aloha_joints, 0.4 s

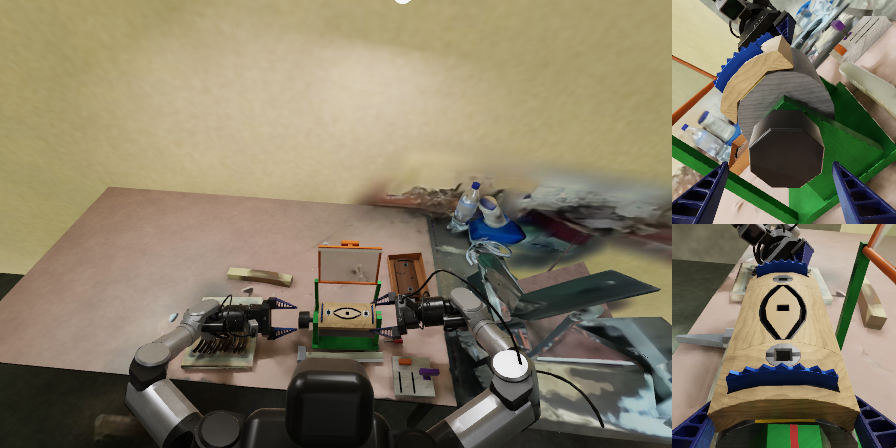R joints 82 -134 -73 -83 -9 -70 -26, 400 -155 147, 2 96 -26, 100 0 9, 84. L joints 111 148 94 -77 18 -70 83, 406 100 110, 0 -100 1, -65 0 -76, 74. Camera -91 -22 1077, 70 -1 -71, 2 -100 3
[1.936, 2.577, 1.646, -1.350, 0.320, -1.225, 1.457, 0.71, 1.435, -2.342, -1.281, -1.457, -0.165, -1.214, -0.447, 0.81]

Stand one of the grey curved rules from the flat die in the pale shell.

[1.940, 2.567, 1.644, -1.340, 0.319, -1.243, 1.453, 0.72, 1.435, -2.342, -1.281, -1.456, -0.165, -1.214, -0.447, 0.58]
